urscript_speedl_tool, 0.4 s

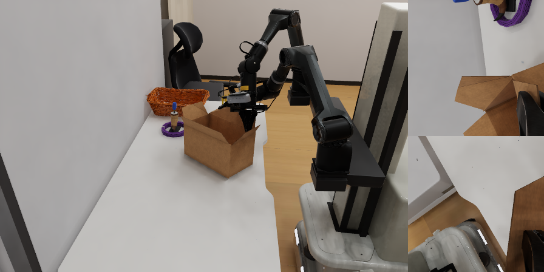R 157 566 1059, -1 87 -49, -76 31 57, 0. L 72 588 1277, -90 43 11, 40 90 -17, 2. Camera 758, 0 49 87, 100 0 0

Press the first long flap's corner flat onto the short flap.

speedl(in_tool([0.001, -0.001, 0.000, 0.00, 0.00, 0.00]), a=5) # right
rq_move(255) # right
speedl(in_tool([0.000, 0.000, 0.000, 0.02, 0.01, 0.03]), a=5) # left
rq_move(255) # left
